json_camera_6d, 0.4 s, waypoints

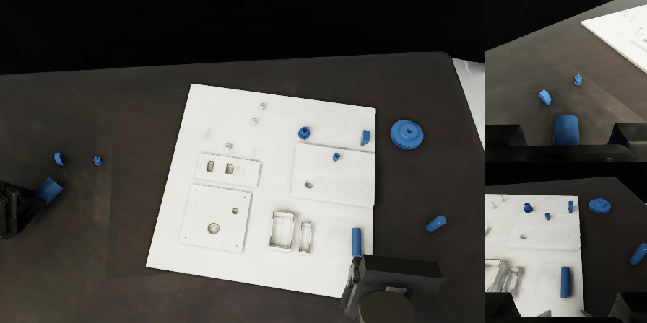R 193 180 672, 10 -56 82, 99 11 -4, 33. L -371 70 745, 50 -41 76, 81 54 -24, 29. Camera 735, 1 -42 -91
{"right": {"position": [0.193, 0.180, 0.672], "rotation": [0.066, -0.819, -0.570, 0.993, 0.109, -0.041], "gripper": 0.033}, "left": {"position": [-0.371, 0.070, 0.745], "rotation": [0.312, -0.731, -0.607, 0.806, 0.542, -0.239], "gripper": 0.029}}

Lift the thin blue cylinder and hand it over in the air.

{"right": {"position": [0.193, 0.171, 0.675], "rotation": [0.067, -0.816, -0.575, 0.994, 0.106, -0.036], "gripper": 0.034}, "left": {"position": [-0.371, 0.067, 0.739], "rotation": [0.311, -0.732, -0.607, 0.806, 0.542, -0.240], "gripper": 0.053}}
